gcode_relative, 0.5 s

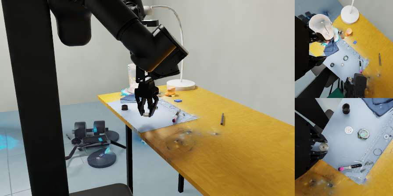R 256 -94 48, 1 0 -100, 66 -75 1, 31. L 302 178 234, 14 -7 -99, -64 -77 -3, 49. Camera -104 -1106 490, 32 89 -33, 94 -34 0

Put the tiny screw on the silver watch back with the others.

T1 G91 G1 X-5.7 Y18.4 Z-27.3 A-0.3 B0.0 C1.7 S51.0
T2 G91 G1 X0.0 Y0.2 Z-0.2 A0.0 B0.0 C0.0 S50.0
